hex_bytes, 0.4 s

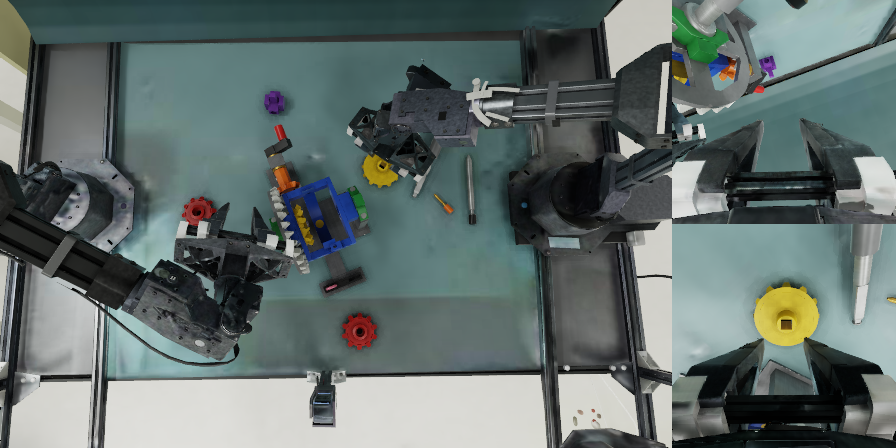R 103 721 244, 0 100 3, 81 2 -58, 39. L -132 586 113, -8 62 78, -95 -29 13, 34. Camera 797, 2 99 16, 100 -2 0

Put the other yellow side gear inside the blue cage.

7F58017FD80B7F78055856A38608048D196D4B9837
